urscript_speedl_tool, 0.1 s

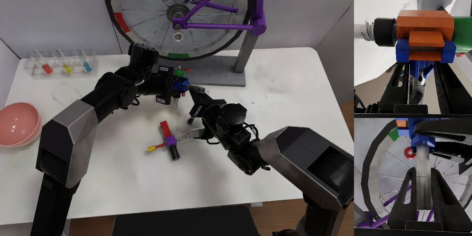R 54 557 345, -46 17 87, -79 -52 -31, 16. L 17 583 381, 73 58 36, 11 -62 77, 30. Camera 696, 0 91 42, 100 0 0

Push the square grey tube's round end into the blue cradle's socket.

speedl(in_tool([0.001, 0.002, 0.003, 0.00, 0.00, 0.00]), a=5) # right
rq_move(255) # right
speedl(in_tool([0.000, 0.000, 0.000, 0.00, 0.00, 0.00]), a=5) # left
rq_move(255) # left
